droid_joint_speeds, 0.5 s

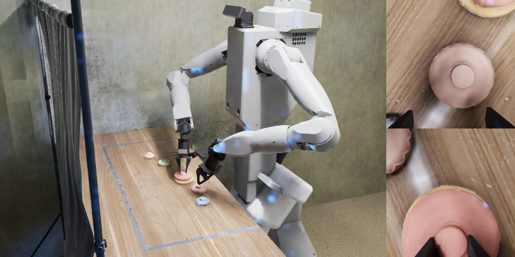R joints -53 -39 98 108 -63 -45 -12, 409 32 51, 16 39 -90, 93 -37 1, 26. L joints 10 65 -53 -121 41 46 5, 365 190 72, 25 -36 -90, -82 -57 0, 58. Camera 951 1708 915, -31 -89 -34, -94 33 0

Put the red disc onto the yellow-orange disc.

[0.00, -0.01, -0.01, 0.02, 0.00, 0.00, -0.01, 0.55, 0.00, 0.00, 0.00, 0.00, 0.00, 0.00, 0.00, 0.34]
